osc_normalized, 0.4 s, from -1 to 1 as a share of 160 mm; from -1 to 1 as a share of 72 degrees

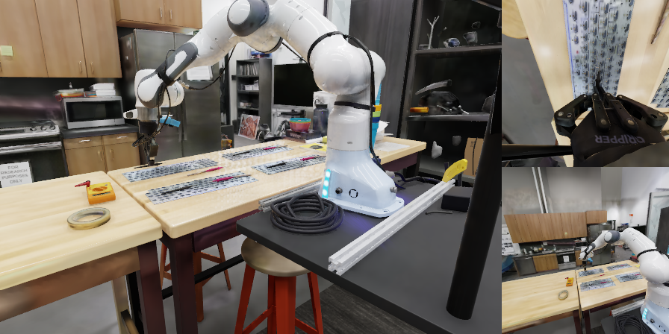R 672 265 43, 0 5 -100, -99 14 1, 10. Camera -413 720 358, 71 -64 -29, -67 -74 -1

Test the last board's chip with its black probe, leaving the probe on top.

[-0.002, -0.001, -0.047, -0.001, 0.002, -0.002, 1.00]
